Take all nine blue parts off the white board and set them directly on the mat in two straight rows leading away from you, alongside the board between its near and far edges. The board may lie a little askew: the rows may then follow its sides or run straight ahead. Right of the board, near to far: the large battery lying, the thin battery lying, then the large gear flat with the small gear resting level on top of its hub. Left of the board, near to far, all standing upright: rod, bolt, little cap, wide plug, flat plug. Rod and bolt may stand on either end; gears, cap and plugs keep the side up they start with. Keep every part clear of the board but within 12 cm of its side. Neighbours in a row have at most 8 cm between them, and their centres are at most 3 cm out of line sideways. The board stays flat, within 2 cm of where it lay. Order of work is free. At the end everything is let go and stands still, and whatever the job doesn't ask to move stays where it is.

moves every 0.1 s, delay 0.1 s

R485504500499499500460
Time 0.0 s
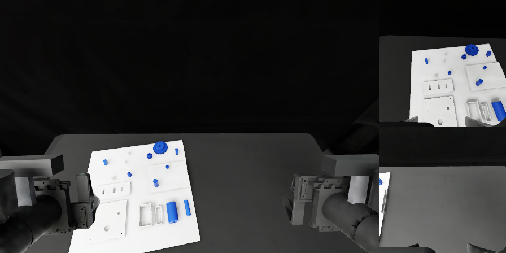C549 R569601283497566575600500504073 L443602279495568573600500507075

R471507501498499500460
R461510501497498500472
R459514502496500500494
R463517503495502500510
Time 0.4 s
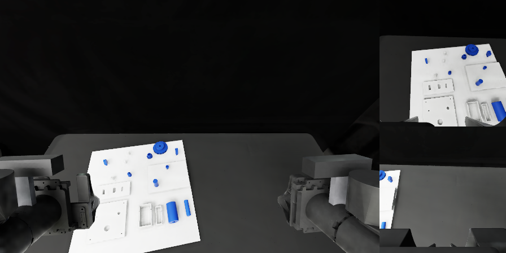C549 R559602282493567574600500509028 L443602279495568573600500507074

R462517504495502500500
R474511504496503500500
R474510505496503500500
R471510504496503499500
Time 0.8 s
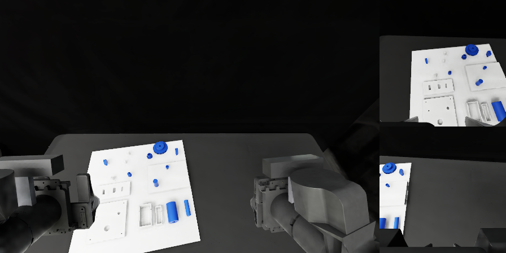C549 R546606283491570571599501512032 L443602279495568573600500507074

R464514503495501499500
R470515500494501499500
R472516499493501498500
R471516499493501498500
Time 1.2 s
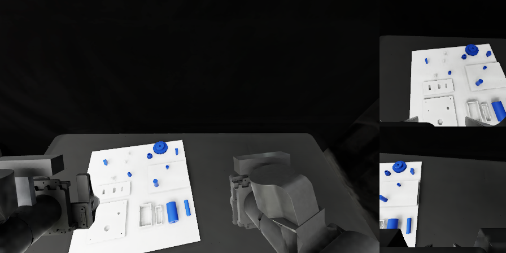C549 R535608284489572569599501515032 L443602279495568573600500507074

R465518499493500497500
R473518496493500497500
R476524496492501497500
R478529496492501497500
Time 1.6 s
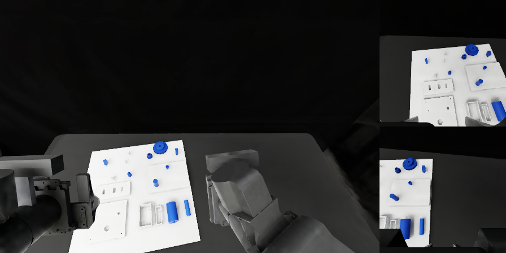C549 R523611284487574566598501518032 L443602279495568573600500507074

R472533498492500496500
R477529497493500497500
R480532498494500497500
R484535500495500498500
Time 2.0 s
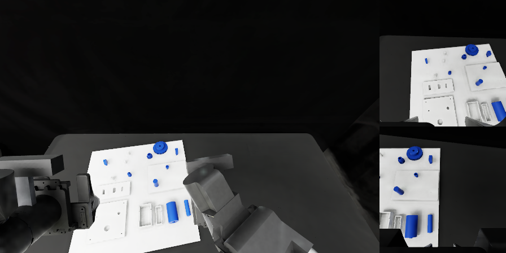C549 R515619284488579560598500520032 L443602279495568573600500507074

R483539502495500498500
R486538501495500498500
R488538497495499498500
R492535496496499498500
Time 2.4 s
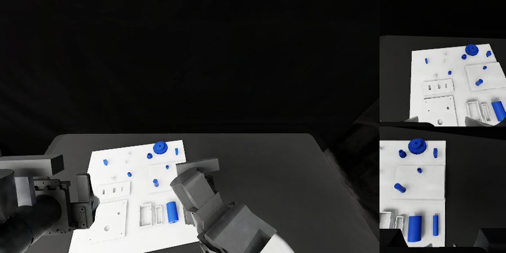C549 R510626285488580558598500521032 L443602279495568573600500507074

R494535496496500498500
R495534495496500498500
R496532495496500498500
R497528494496500498500
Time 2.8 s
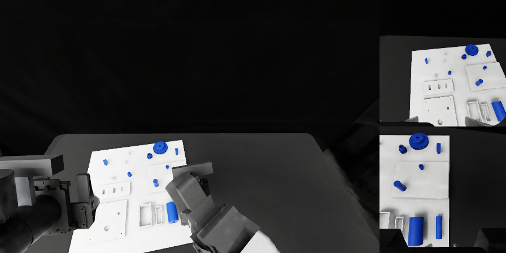C549 R508632285487581558598500522032 L443602279495568573600500507074

R498526495496500498500
R498526494496500498500
R499527493495500498500
R499528492495499497500
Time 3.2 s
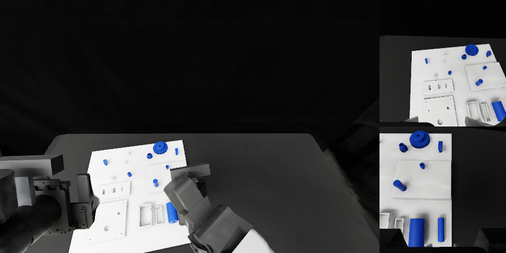C549 R506635286487581558598501522032 L443602279495568573600500507074

R500525492495499497500
R501523492495499497500
R502520492496500498500
R502519491496500498500
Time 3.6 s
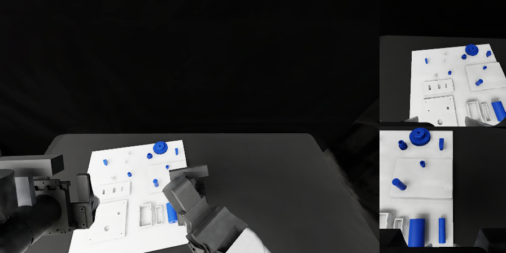C549 R506636286487581557598501522032 L443602279495568573600500507074

R502519491495500497500
R503518491495500497500
R502516492496500498500
R503512493497500498500
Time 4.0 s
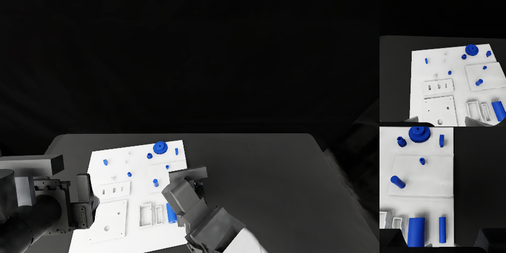C549 R506639285487582556598500522032 L443602279495568573600500507074

R501506496
hold
hold
hold
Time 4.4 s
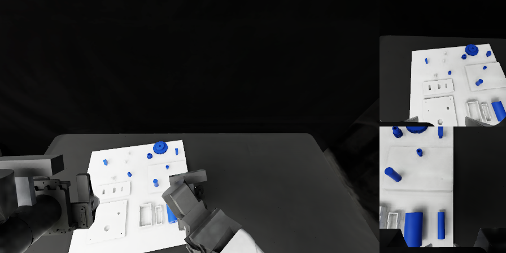C549 R506642283489583554598499522032 L443602279495568573600500507074

R500498501
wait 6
R496510511
R493521520500499501500
R493519520
R494517518
R495511517502499502500
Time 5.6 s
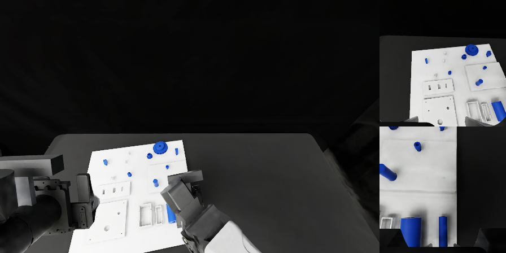C549 R505649286490585551598498522032 L443601279495568573600500507074

R493507516504499503500
R495508513503499502500
R497504510503499501500
R499501508
